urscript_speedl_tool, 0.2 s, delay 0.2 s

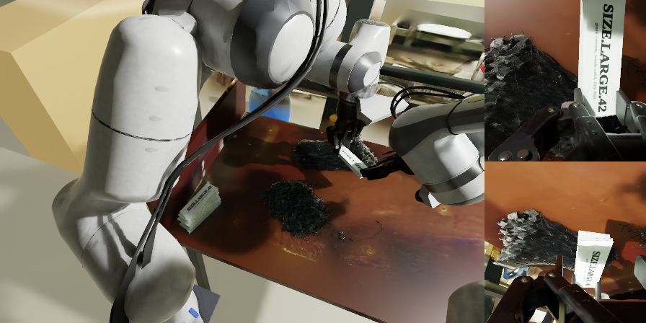R 340 604 514, -29 83 49, -86 0 -51, 73. L 283 632 611, 0 99 -15, -85 -8 -52, 35. Camera 731, -1 75 66, 100 1 0

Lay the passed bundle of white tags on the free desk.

speedl(in_tool([0.003, -0.005, 0.091, 0.01, 0.00, -0.01]), a=5) # right
rq_move(45) # right
speedl(in_tool([-0.001, -0.003, 0.001, 0.00, -0.02, 0.01]), a=5) # left
rq_move(254) # left
